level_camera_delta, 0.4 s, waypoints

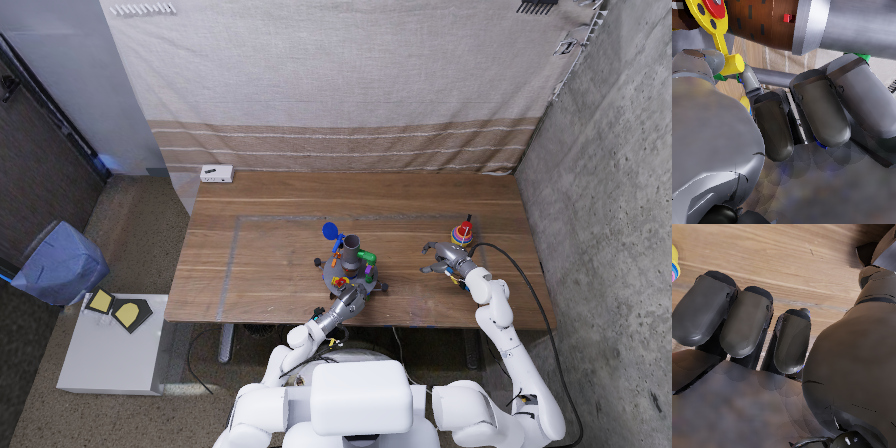R 289 1193 602, -45 89 8, -27 -5 -96, 58, tips -56 -131 234, -55 -198 235, -22 -142 136, 2 -144 130, 17 -149 127. L 40 1261 537, -8 49 87, 72 -58 39, 12, tips -69 159 211, -68 181 214, -40 150 120, -16 154 117, 1 158 112. Camera 1402, -1 84 54, 100 2 0

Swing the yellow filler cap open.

R500500500500500500502t500500500i500501500r500500500 L485480506487499468488t500500500i500500500l500500500
